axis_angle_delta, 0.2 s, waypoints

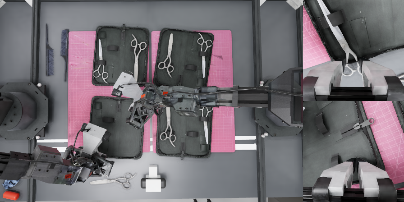R 2 66 19, -14 44 -89, 85 -41 -34, 0. L -163 202 22, -6 1 -100, -37 -93 1, 23. Camera -3 1 700, 5 0 -100, -1 -100 0

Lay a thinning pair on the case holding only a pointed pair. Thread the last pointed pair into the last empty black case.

right position: 0.0 -0.3 -1.0; rotation: -0.72 -0.40 0.56 1.4
left position: 2.2 0.5 -0.5; rotation: 0.12 -0.99 0.01 2.5; gripper: 0.0
